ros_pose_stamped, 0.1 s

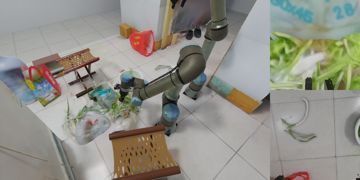R 360 -246 698, 20 -7 -98, 31 95 0, 87. L 414 339 87, 21 7 -98, 33 -94 0, 18. Camera -152 790 1014, 45 -49 -74, -74 -67 0
right_pose: {position: {x: 0.3603, y: -0.2455, z: 0.6983}, orientation: {x: 0.155, y: 0.982, z: -0.018, w: 0.105}}
right_gripper: {position: 0.0871}
left_pose: {position: {x: 0.4139, y: 0.3389, z: 0.0866}, orientation: {x: -0.980, y: -0.168, z: -0.109, w: 0.019}}
left_gripper: {position: 0.0176}

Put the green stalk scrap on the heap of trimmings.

right_pose: {position: {x: 0.3602, y: -0.2455, z: 0.6984}, orientation: {x: 0.155, y: 0.982, z: -0.018, w: 0.105}}
left_pose: {position: {x: 0.4135, y: 0.3388, z: 0.0890}, orientation: {x: -0.980, y: -0.168, z: -0.108, w: 0.019}}
left_gripper: {position: 0.0262}
